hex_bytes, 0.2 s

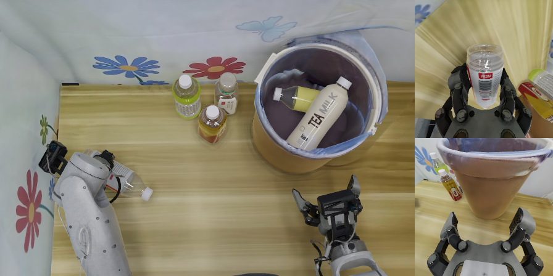R 244 1093 177, -22 27 94, 97 -1 23, 121. L -251 1220 228, -3 96 29, 49 -24 84, 64. Camera 1283, 0 97 24, 100 0 0

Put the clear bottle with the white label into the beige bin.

8008008008008008000008338427A679C82E85ACEA
